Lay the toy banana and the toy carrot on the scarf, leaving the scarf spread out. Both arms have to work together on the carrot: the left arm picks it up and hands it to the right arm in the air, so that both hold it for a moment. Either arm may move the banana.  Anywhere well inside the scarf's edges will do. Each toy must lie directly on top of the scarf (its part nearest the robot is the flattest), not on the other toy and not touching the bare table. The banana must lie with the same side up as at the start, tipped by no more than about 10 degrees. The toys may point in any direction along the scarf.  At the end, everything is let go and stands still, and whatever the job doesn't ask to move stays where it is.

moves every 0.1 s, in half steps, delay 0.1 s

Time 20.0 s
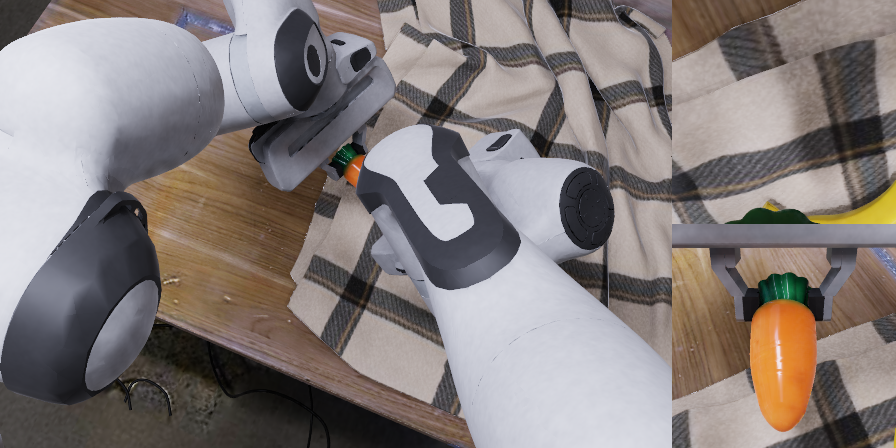C568 R519703340461584538571500571078e530591232 L502714357535586464571500571030e445599287

R445542559
R453540552
R465538540
R482528523
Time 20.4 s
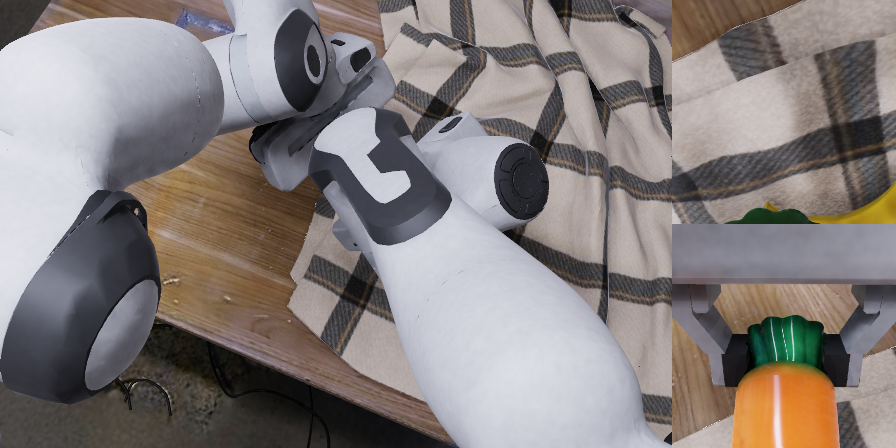C568 R509712350461584538571500571078e526598242 L502714357535586464571500571030e444599287

R488520516
R495510509
R497502503
hold
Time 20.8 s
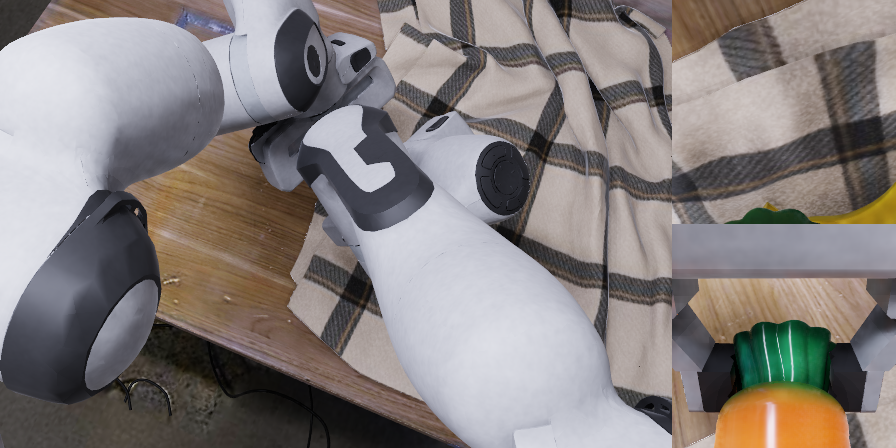C568 R506716353461584538571500571078e525602246 L502714357535587464571500571030e444599287

hold
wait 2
R500498500500500500494
R500498500500500500494
R500500500500500500489
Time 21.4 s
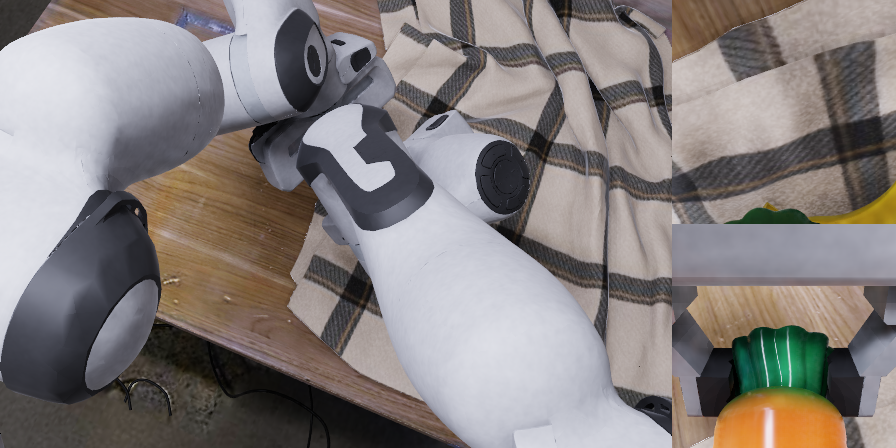C568 R506715353461584539571500571071e525602246 L502714357535587464571500571030e445599287

R500500500500500500489
R500500500500500500489
R500500500500500500489
R500500500500500500489
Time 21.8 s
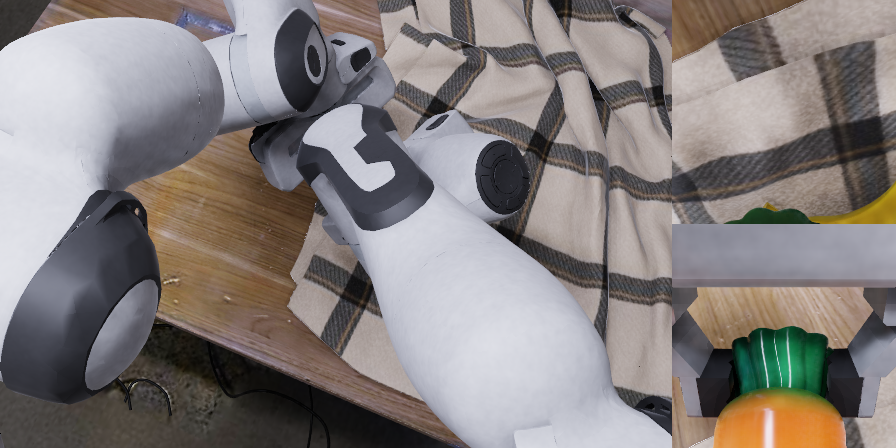C568 R506715353461584539571500571052e525602246 L502714357535587464571500571030e445599287

R500498500500500500489
R502498499499500498489
R502500499500500500489
R502500499500500500489
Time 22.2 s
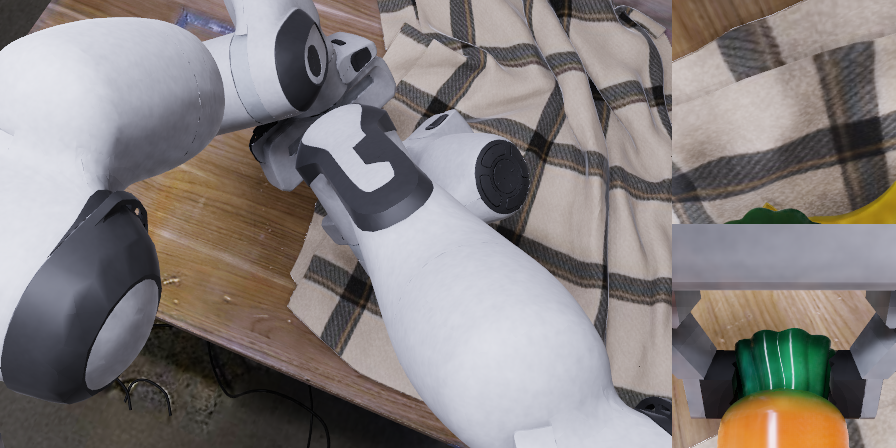C568 R506715353462584538571500571035e525602246 L502714357535587464571500571030e445599287

R502500499500500500489
R502500499500500500494
R500500500500500500494
R502500499500500500494 L498500501500500500540
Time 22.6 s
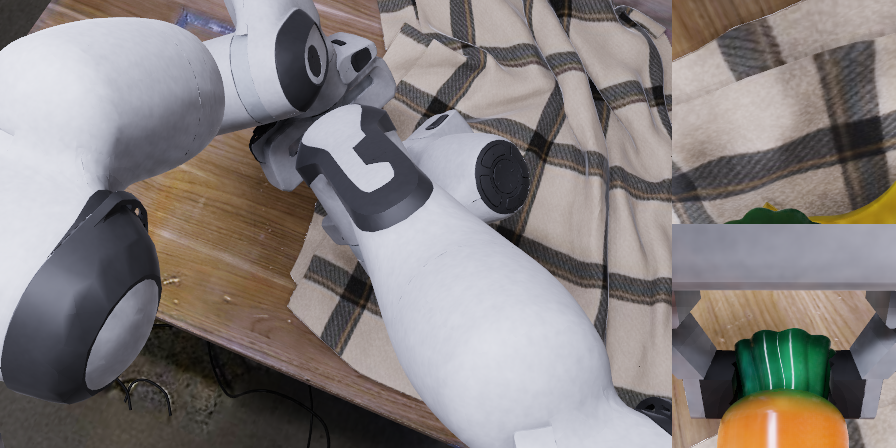C568 R506715353462584538571500571033e525602246 L502714357535587464571500571030e445599287

R502500499500500500504 L498500501500500500540
L492478508500500500537
L486458513500500500516
R513500481 L457430530
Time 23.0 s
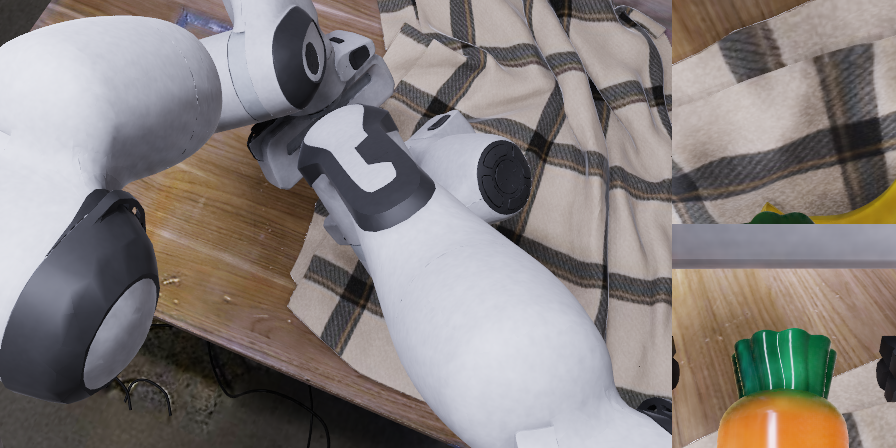C568 R507715353462584539571500571033e525601246 L501712358535586464571500571074e443599287

R532502464 L430422540
R561508429 L421440539
R572512411 L430458533
R575526397 L457478521
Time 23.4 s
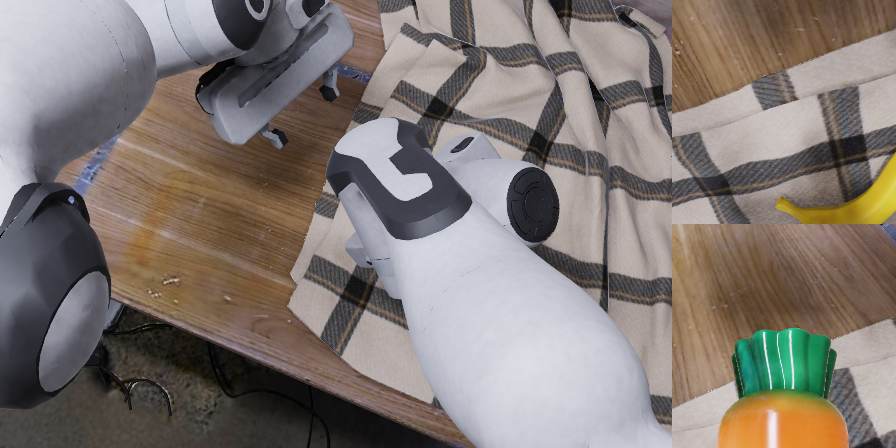C568 R515716343462584538571500570033e528598242 L487698366536586465570500571075e438595284

R570532401 L472480517
R562546409 L490488507
R557556416 L498496501
R543564435
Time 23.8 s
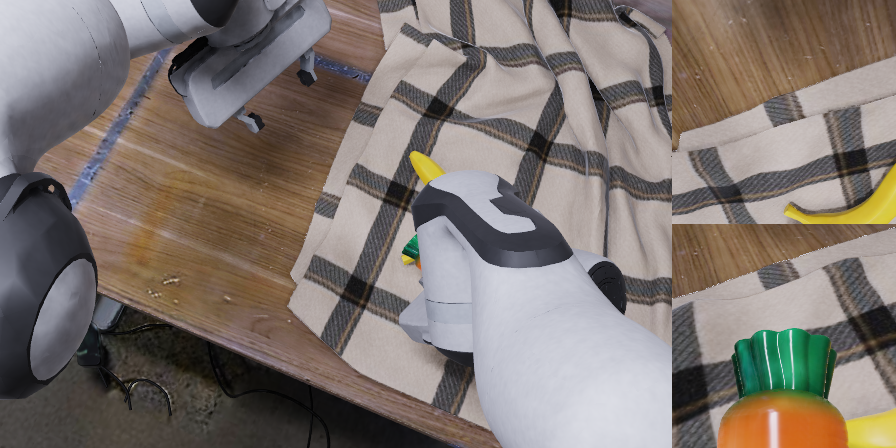C568 R530724323462584538571500571033e534594237 L482695369535586464570501571075e436595284

R532568453
R518566477
R512558488
R504540500
